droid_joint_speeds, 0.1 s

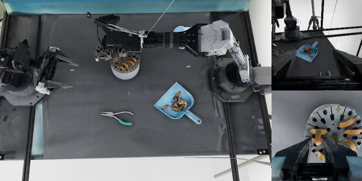R joints -5 36 -29 -10 81 74, 82 58 131, 19 3 -98, 21 -98 1, 18. L joints -12 -55 70 2 -13 -2, -61 186 296, -21 -98 -3, -98 21 1, 67. Camera -319 -11 993, 28 -2 -96, -2 -100 1

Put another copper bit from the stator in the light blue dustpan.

[0.00, 0.00, -0.02, 0.00, 0.02, 0.00, 0.71, 0.00, 0.00, 0.00, 0.00, 0.00, 0.00, 0.01]
